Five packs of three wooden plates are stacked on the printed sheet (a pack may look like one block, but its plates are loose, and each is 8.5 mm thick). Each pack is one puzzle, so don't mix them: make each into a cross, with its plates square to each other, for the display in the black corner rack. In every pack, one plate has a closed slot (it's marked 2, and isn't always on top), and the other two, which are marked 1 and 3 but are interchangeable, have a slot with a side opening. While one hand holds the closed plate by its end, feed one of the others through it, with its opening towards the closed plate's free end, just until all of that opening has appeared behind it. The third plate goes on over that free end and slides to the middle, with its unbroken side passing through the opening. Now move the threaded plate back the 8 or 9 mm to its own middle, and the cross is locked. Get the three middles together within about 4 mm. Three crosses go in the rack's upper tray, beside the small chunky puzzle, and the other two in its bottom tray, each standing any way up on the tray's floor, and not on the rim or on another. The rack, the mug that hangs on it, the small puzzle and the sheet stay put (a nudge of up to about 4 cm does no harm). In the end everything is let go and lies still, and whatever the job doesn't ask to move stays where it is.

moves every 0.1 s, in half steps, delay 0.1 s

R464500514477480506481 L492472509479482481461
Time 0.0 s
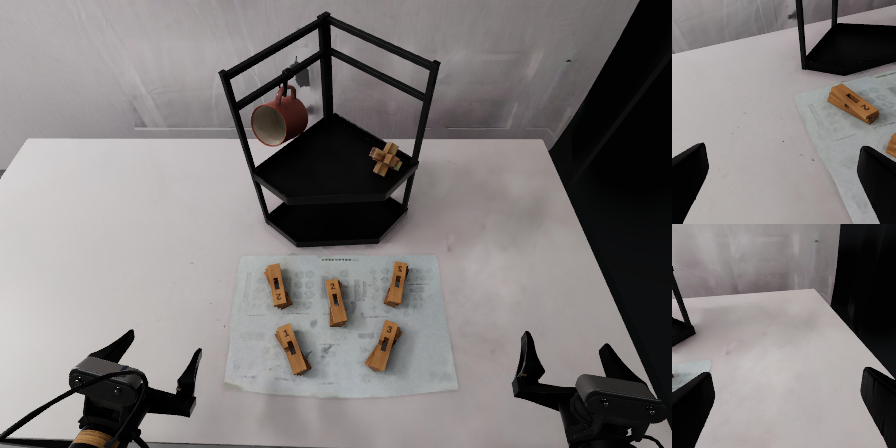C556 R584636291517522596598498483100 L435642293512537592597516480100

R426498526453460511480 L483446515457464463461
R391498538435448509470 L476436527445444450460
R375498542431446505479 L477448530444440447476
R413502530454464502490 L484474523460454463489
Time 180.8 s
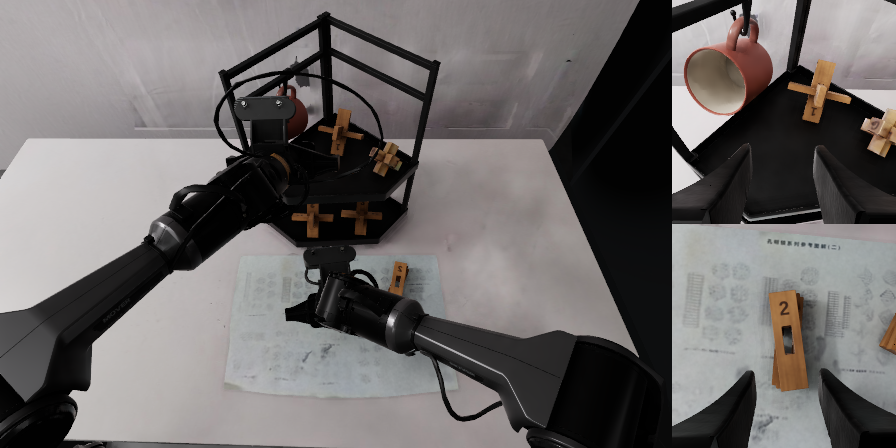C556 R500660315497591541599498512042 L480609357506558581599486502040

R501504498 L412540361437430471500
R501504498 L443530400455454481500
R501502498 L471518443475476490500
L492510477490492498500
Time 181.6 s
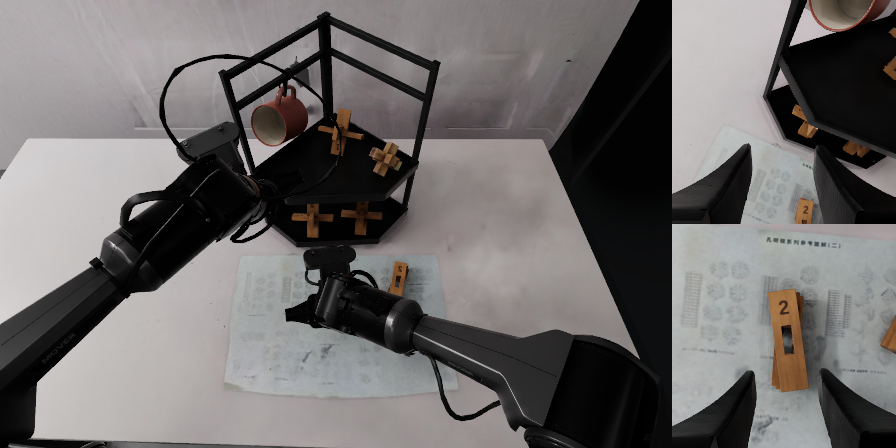C556 R500660315497591541599498512042 L469613340492578562591480536040

hold
hold
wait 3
R506518499500492500500
R507530500500484500500
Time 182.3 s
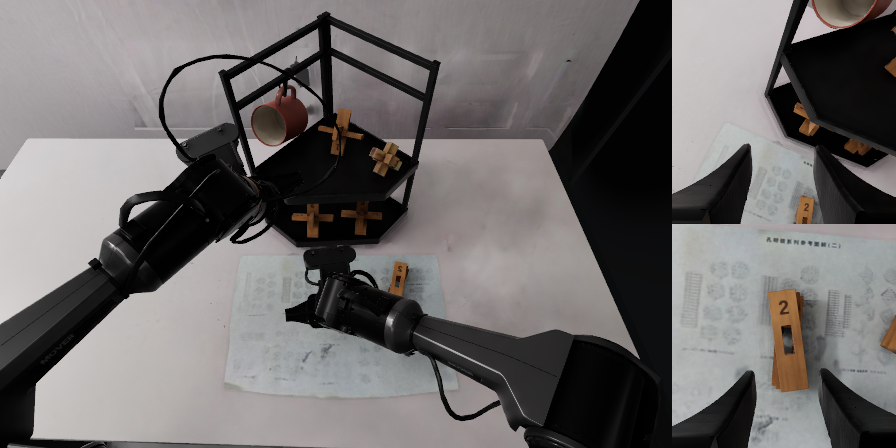C556 R501661315497591540599498512042 L469613339492578562591480537040

R506536502500482500500
R502522504502486501500
R499518504502492501500
R499516504
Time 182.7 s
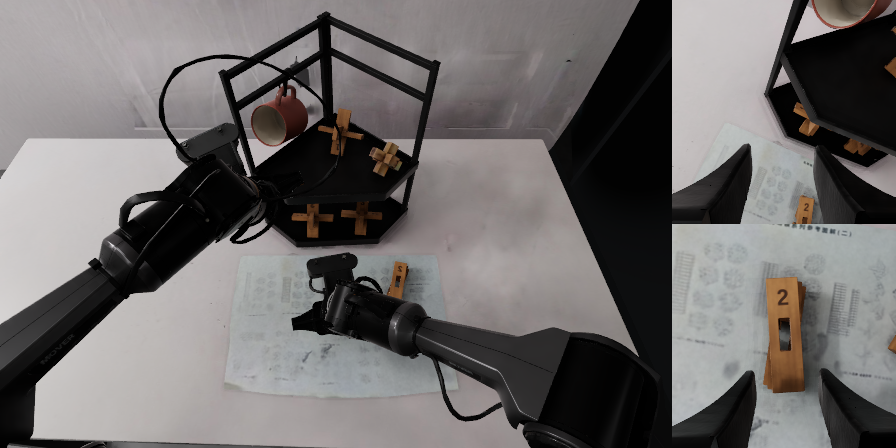C556 R502666314494592540598498519042 L469613339492578562591480537040

R499518504
R499518504
R499516504
R499516504
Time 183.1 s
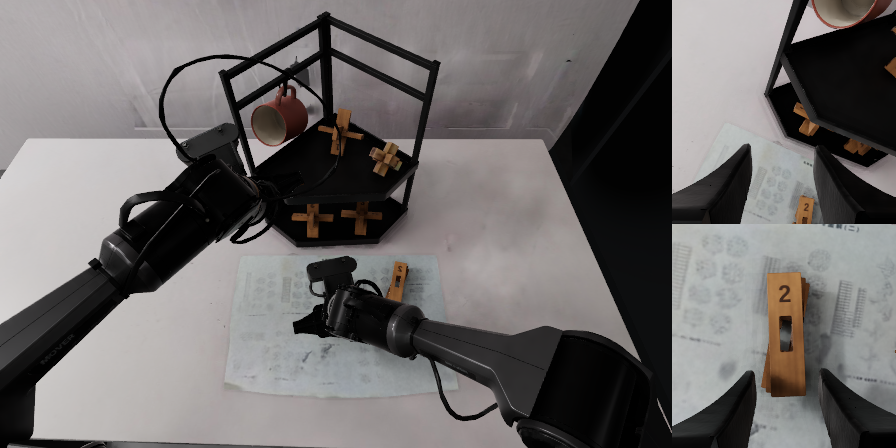C556 R502668315494592540598497521042 L469613339492578562591480537040

R499516504
R501512503
R501506503
hold
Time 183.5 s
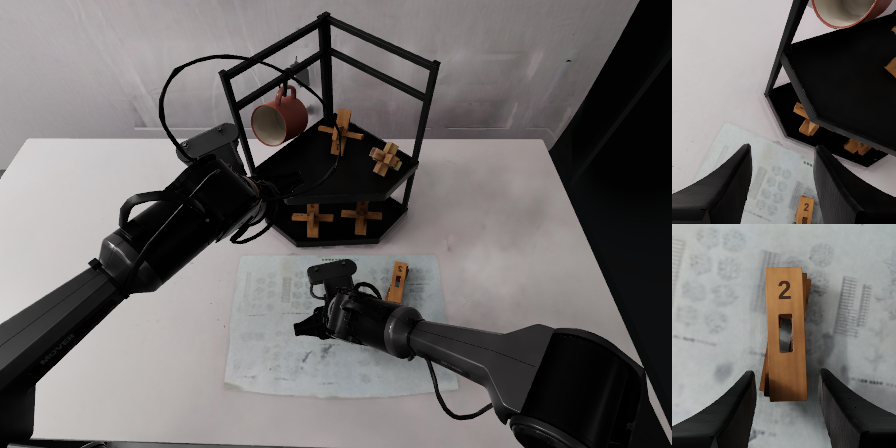C556 R502670315494592540598497521042 L469613339492578562591480537040

hold
hold
hold
R499500502500498500471
R499502502500498500471
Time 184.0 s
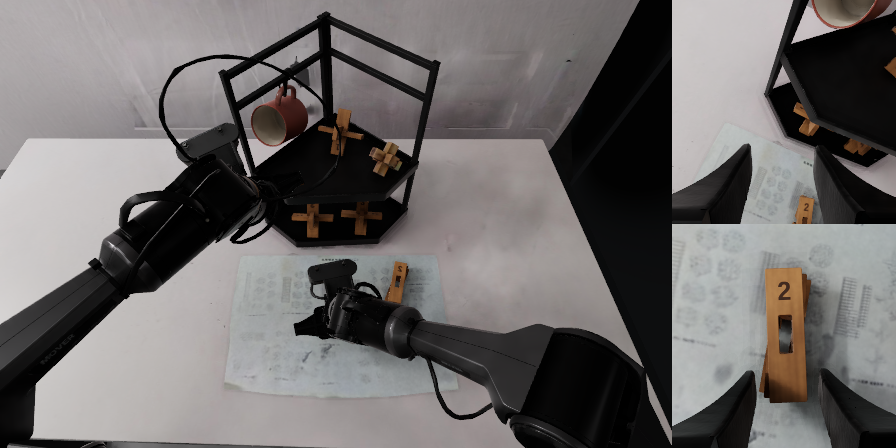C556 R502670315494591540598498521028 L469613339492578562591480537040

R499502502500498500484
R500500500500500500488
R500500500500500500488
R500500500500500500488
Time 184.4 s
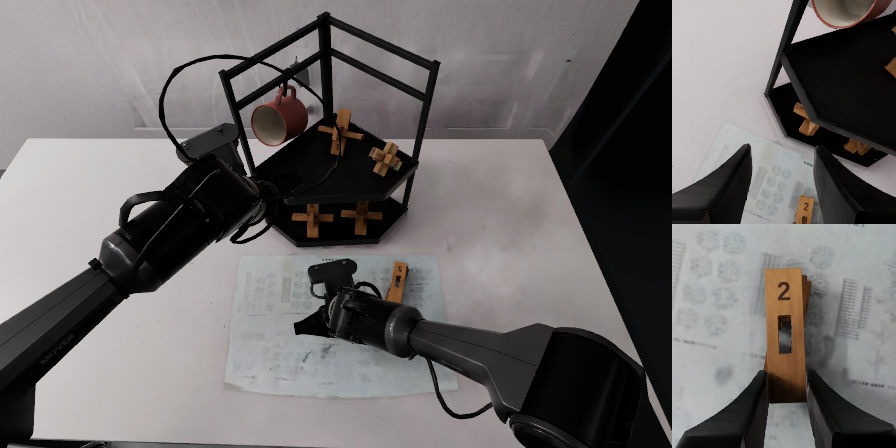C556 R502670315493591540598498521024 L469613339492578562591480537040

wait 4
R504470501499502502490
R506438502498504503490
R533414506483526517490
R554400510470548533490
R569406509461562546490
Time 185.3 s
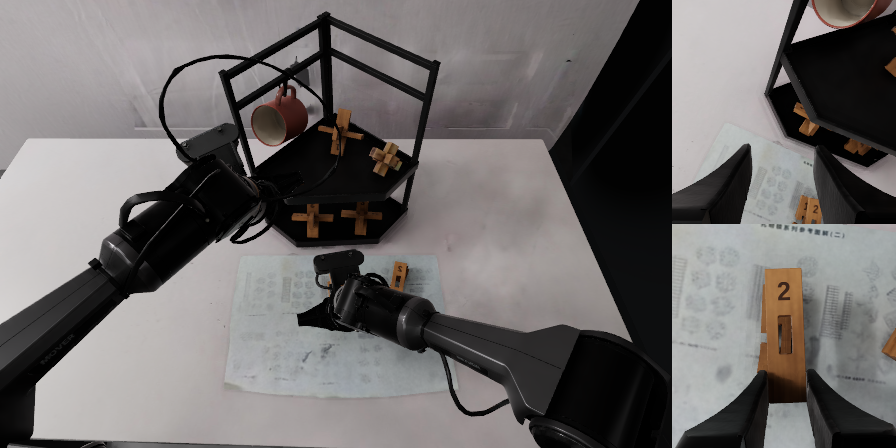C556 R507661317492593535599505510024 L469613339492578562591480537040

R568414504456564552490
R563418500459562559490 L538540487495508504500
R560420498461560563490 L578582476487516508500
R556418497465558568490 L602612462482520512500
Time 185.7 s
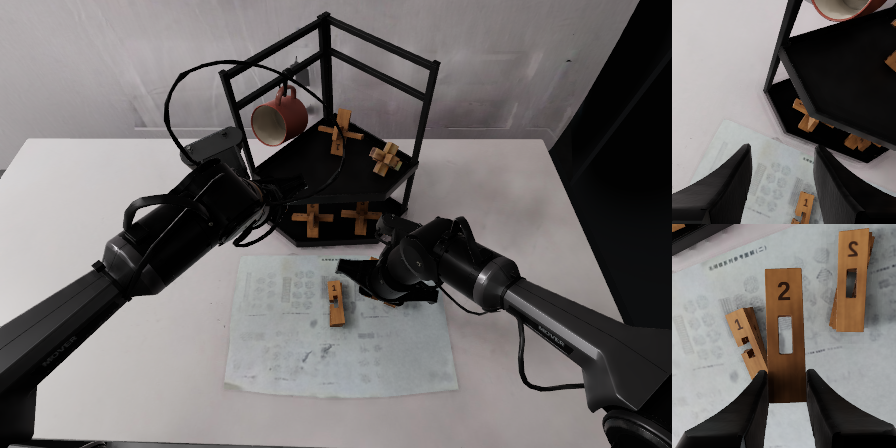C556 R520649319474594520589532468024 L474617336493580560592482534040

R552414499470556572490 L608628456481522516500
R549410503477554574490 L599630445485522519500
R547408506484554576490 L594626439487522518500
R549404510492554578490 L580626434487522518500
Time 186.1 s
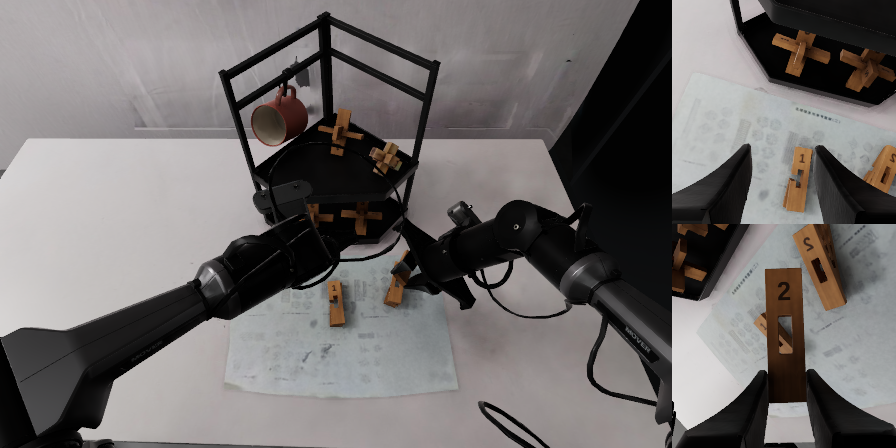C556 R529638320449584519560551438024 L489636328493585552597493525040

R553400515500554578490 L572626431490520518500
R532426510503536556490 L548622448493516514500
R508452503504516532490 L530618465496510509500
R492474497504502512490 L513578485499506504500
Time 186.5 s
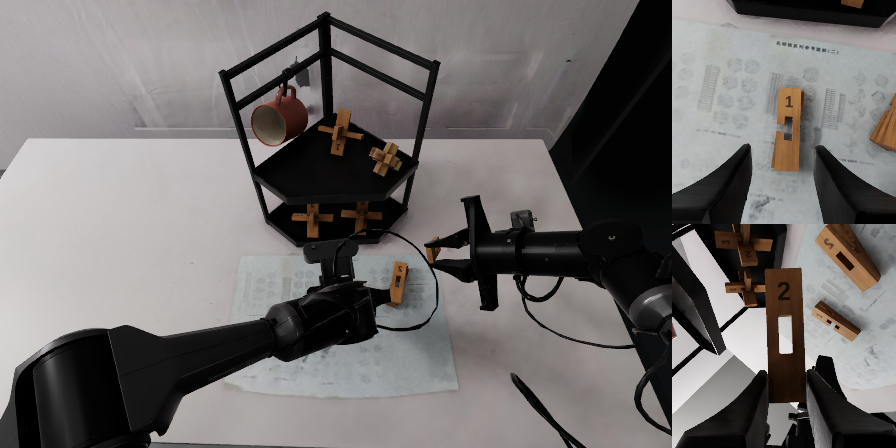C556 R538627323431562537517564425024 L500658315491588547599503514040

R490482493503498507490 L506540499
R490484493504498505490 L504514505
R490484493502498504490 L501506506
R492486494 L499506504
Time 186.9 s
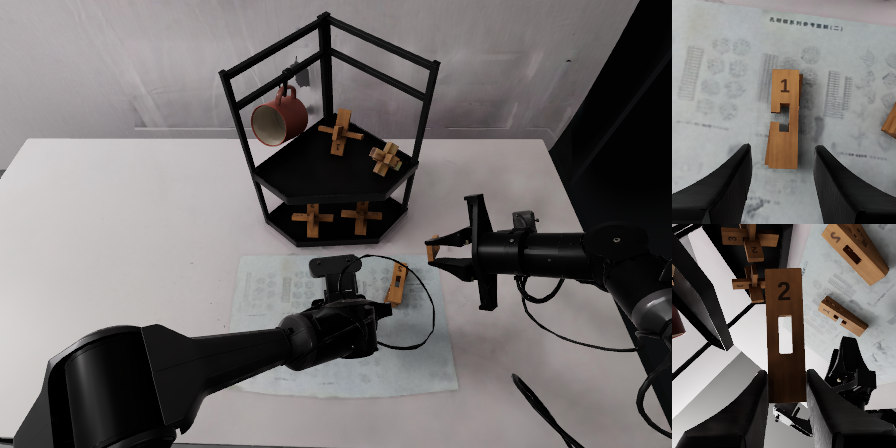C556 R538626323430561537516565426024 L501662315491587548599503514040

R495492497 L499508504
R496494499 L501506503
R497496501 L499506502
R499496502
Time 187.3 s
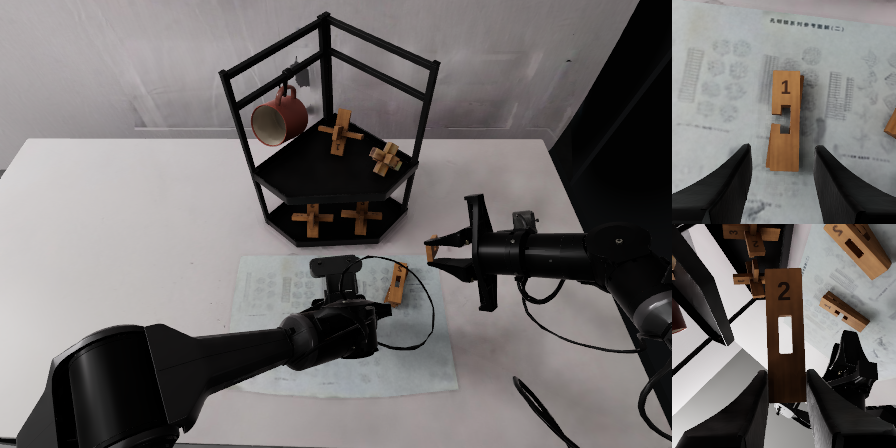C556 R537625322429560537516565426024 L501663316490587548599504513040

hold
hold
L500516500
L500530500
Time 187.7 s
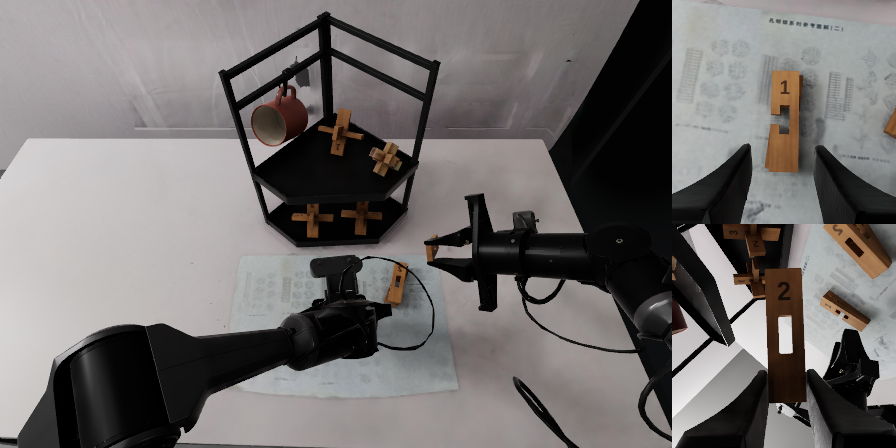C556 R537625322429560537516565425024 L501663316490587548599504513040

L502534501
L503530499
L503524499
L501520498500502500500
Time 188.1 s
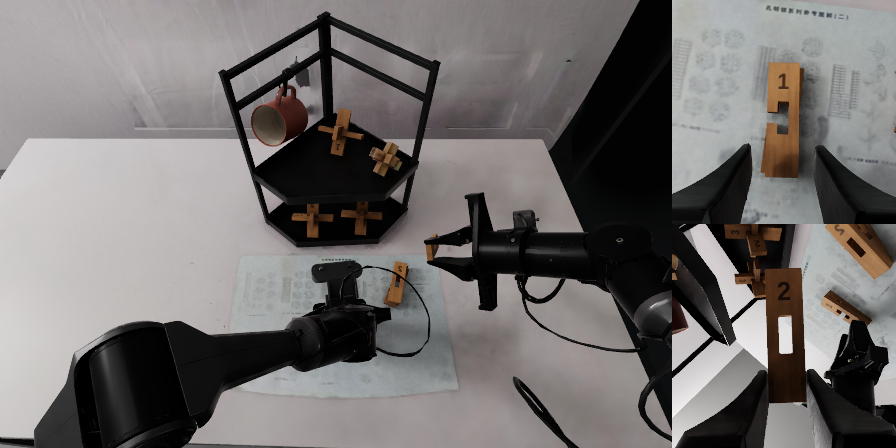C556 R537624322429560537516565426024 L501669316491587548599503513040

L502518497
L502516497
L502516497
L501516498
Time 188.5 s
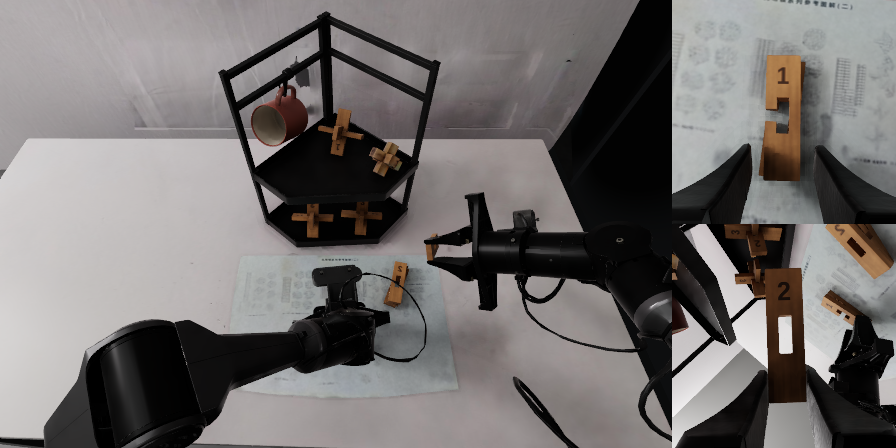C556 R537624323429560537516565426024 L501671316491587548599504512040

L501512498
L501506498
hold
hold
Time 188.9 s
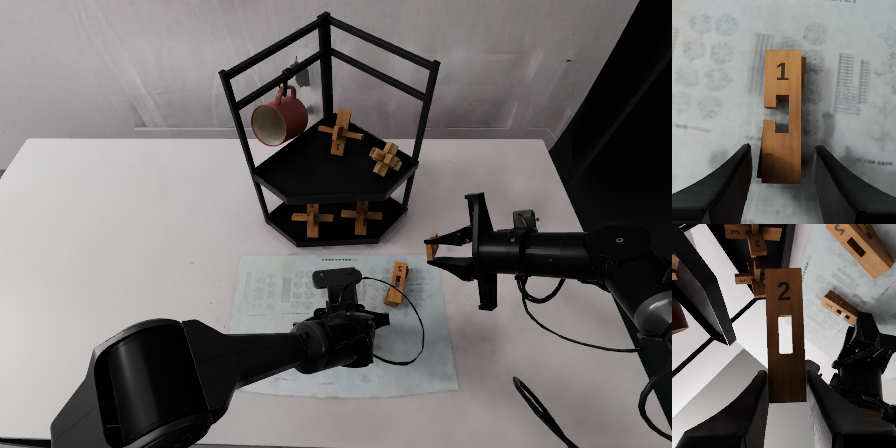C556 R537624323429560537516565426024 L501673316491587548599503512040

hold
L501500498500500500472
L501500498500500500472
L500500500500500500485
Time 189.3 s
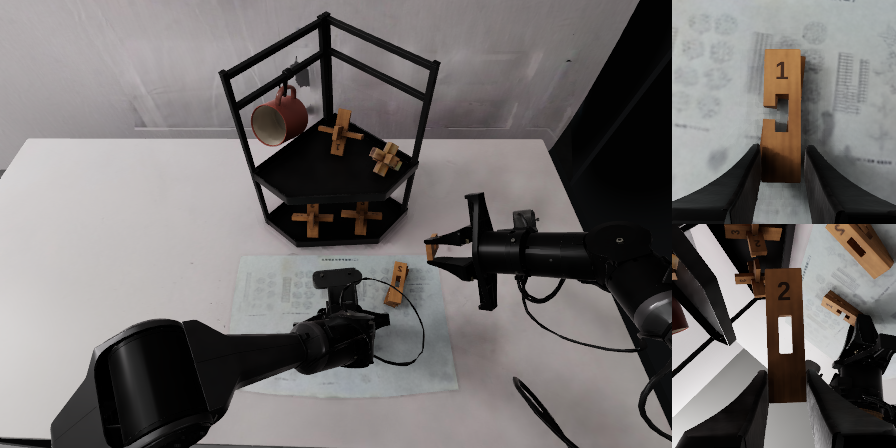C556 R537624323429560537516565426024 L501673315491587548599503512025

L500500500500500500489
L498500499500500500489
L498500499500500500489
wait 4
R476494486518478491490 L498466503501506498490
R449490472535456481490 L498430506502512497490
R433486460550438474490 L493414507512542486490
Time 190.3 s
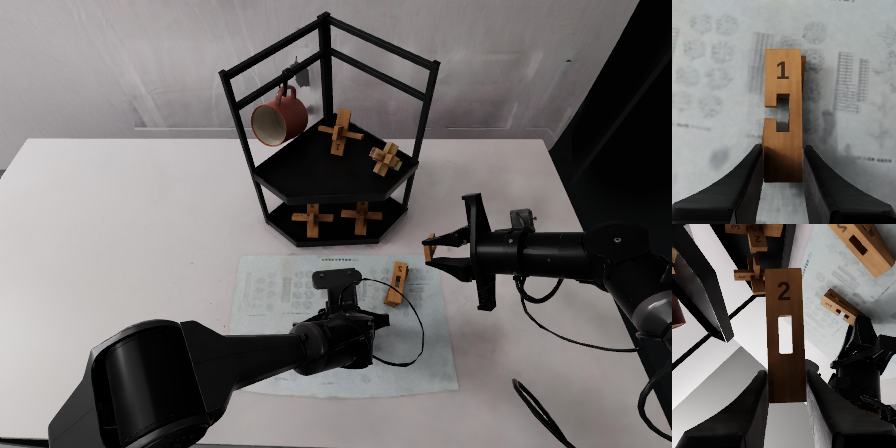C556 R534624321428560534525569432024 L501670315493587549600503509025

R430484456555434473490 L484412509519566477490
R435484453557432474490 L479426505525584471490
R438486449559432475490 L489432502530592467490
R440486446560432476490 L492430494536592466490
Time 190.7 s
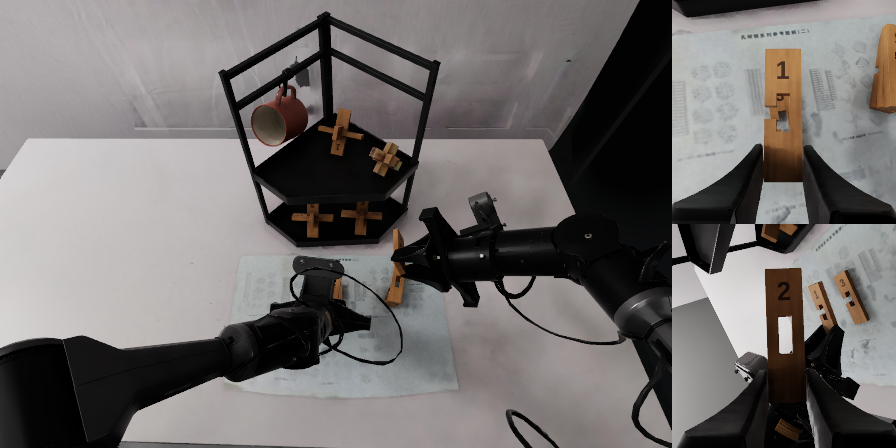C556 R522621314424561525554579471024 L496659315525581553595490470025

R441486444561432479490 L492428487540588464490
R463492462542454485490 L490424476541584463490
R484496481523476492490 L490422466542582464490
R499502494509492497490 L487422462541576463490
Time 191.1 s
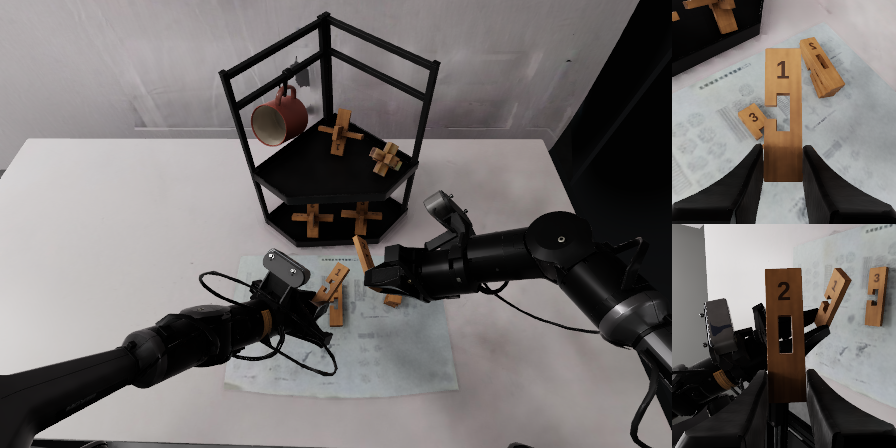C556 R514619307423562517563577509024 L492649313563562546568483429025

L486420461542572461490
L496422471534556465490
L508426479528542471490
L521446490515524481490
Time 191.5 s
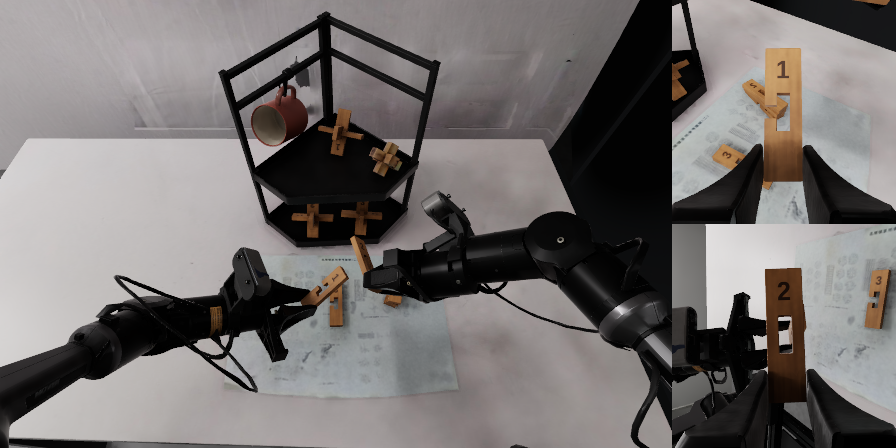C556 R514619307423562517564576511024 L490638307586541530538487408024

L530456506510512490490
L522470513506504495490
L514482512
L506488512
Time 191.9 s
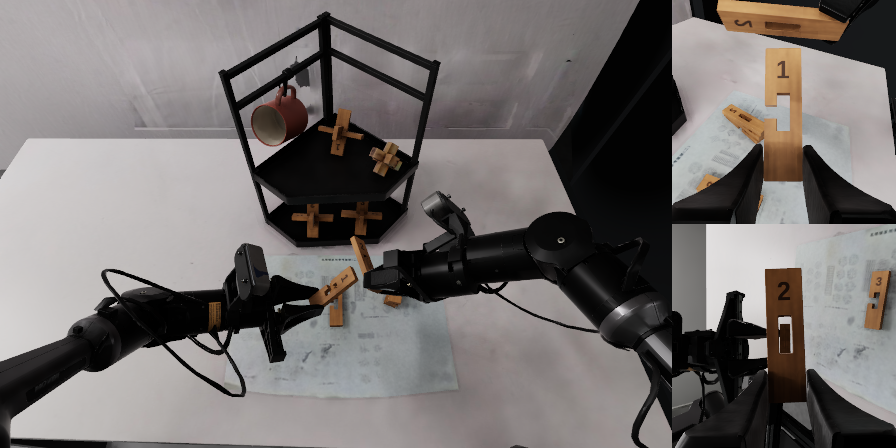C556 R514619307423562517564576511024 L494634306590536526531489406024

L504490512
L503490514
L503490514
L502492511
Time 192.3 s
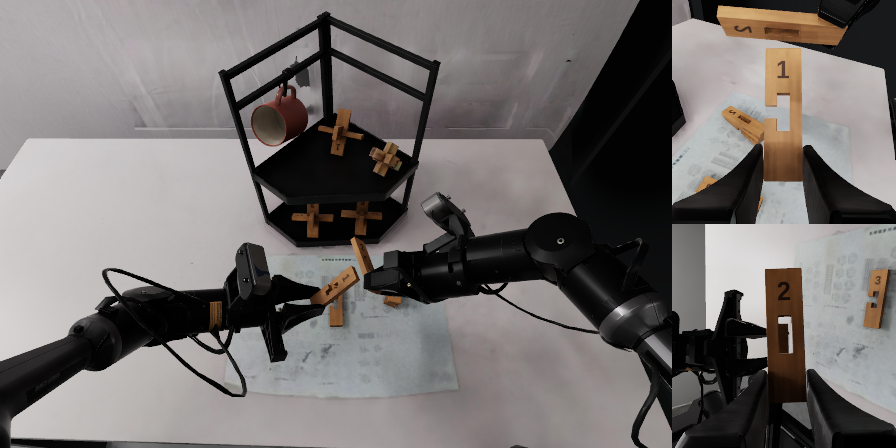C556 R514619307423562517564576511024 L494634307590536526531490406024

L502496508
L501496506
hold
hold
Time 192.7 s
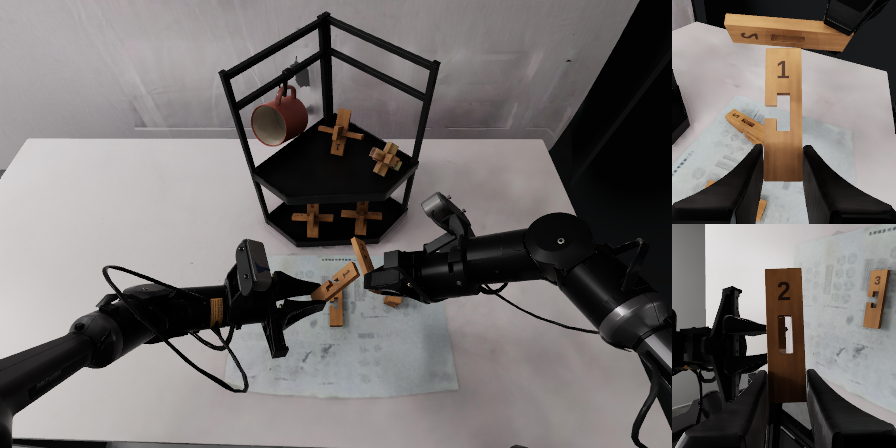C556 R514619307423562517564576511024 L494633308590536527532490406024

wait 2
L503498502
L508494506501502498490
L511494508
L513492506
L511492505
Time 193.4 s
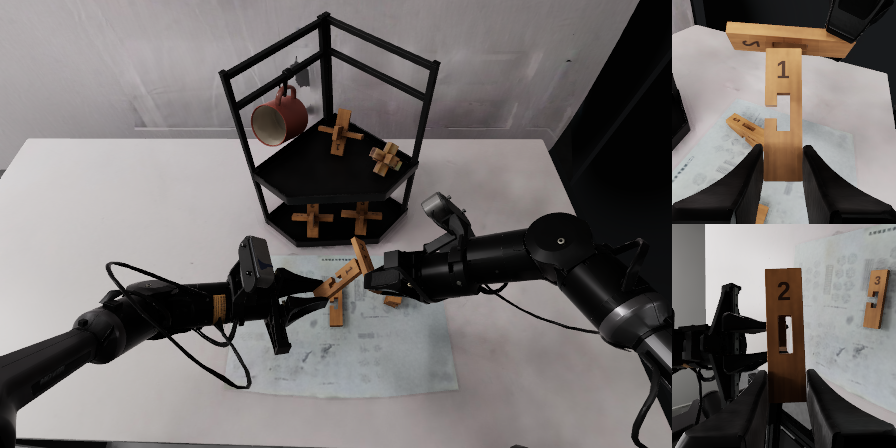C556 R514619307423562517564576511024 L496632309590535526531490405024

L508494503
L503498502
hold
hold
